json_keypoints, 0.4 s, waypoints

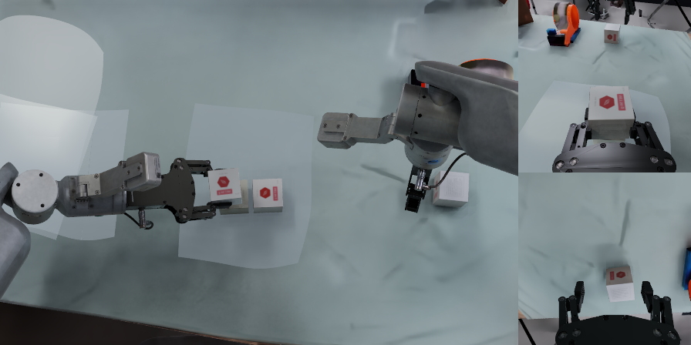R 387 -244 101, -4 -11 -99, 95 -31 -1, 68. L 387 43 90, 6 -96 -29, -100 -7 0, 39. Camera 134 -2 1213, 24 -1 -97, -5 -100 0
{"right": {"points": [392.3, -230.5, 220.5, 345.1, -229.8, 101.7, 429.0, -257.6, 101.1]}, "left": {"points": [379.6, 157.2, 124.7, 357.7, 40.6, 90.2, 416.7, 44.5, 90.3]}}

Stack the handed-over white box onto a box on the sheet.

{"right": {"points": [391.8, -254.6, 209.0, 343.5, -266.5, 91.1, 430.3, -286.3, 91.1]}, "left": {"points": [389.0, 170.1, 122.0, 361.0, 55.7, 86.6, 414.4, 55.1, 86.7]}}
